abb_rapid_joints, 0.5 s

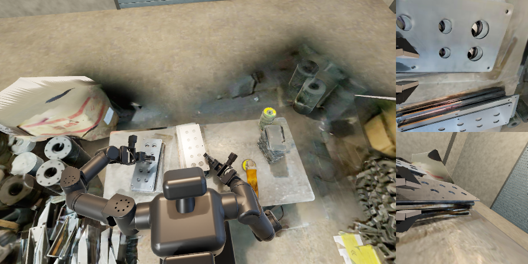R joints 17 -25 12 -107 -79 14 3, 416 -135 61, 81 52 -25, 5 -50 -87, 34. L joints -71 66 -92 -92 117 45 2, 426 225 82, 17 -58 -80, -17 -81 56, 37. Camera -185 -43 1363, 52 -3 -85, -10 -99 -2
T_ROB_R: MoveAbsJ [17.2,-25.0,12.2,-106.5,-78.9,14.3,3.3], vmax, fine, tool0;
T_ROB_R: g_MoveTo 33.8;
T_ROB_L: MoveAbsJ [-71.4,65.6,-92.1,-92.4,116.9,45.1,2.0], vmax, fine, tool0;
T_ROB_L: g_MoveTo 36.6;

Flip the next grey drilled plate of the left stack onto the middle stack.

T_ROB_R: MoveAbsJ [11.4,-28.6,11.5,-107.6,-71.5,19.5,-6.0], vmax, fine, tool0;
T_ROB_R: g_MoveTo 23.5;
T_ROB_L: MoveAbsJ [-71.3,65.6,-92.1,-92.4,117.0,45.1,2.1], vmax, fine, tool0;
T_ROB_L: g_MoveTo 38.3;
